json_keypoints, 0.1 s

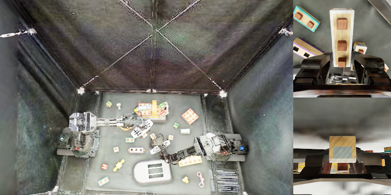R 43 -25 17, 74 44 -50, -50 86 1, 31. L 51 48 103, -7 -6 -100, 65 -76 1, 31. Camera -219 19 1228, 44 2 -90, 3 -100 0
{"right": {"points": [-46.6, -77.7, 77.7, 55.4, -46.9, 17.0, 29.8, -2.9, 17.6]}, "left": {"points": [59.2, 56.1, 222.3, 67.7, 28.8, 102.9, 34.6, 68.0, 102.6]}}

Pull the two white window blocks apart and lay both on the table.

{"right": {"points": [-46.6, -77.7, 77.7, 47.8, -33.6, 17.2, 37.4, -15.8, 17.4]}, "left": {"points": [52.6, 98.3, 224.6, 52.5, 82.0, 105.3, 38.3, 96.0, 105.1]}}
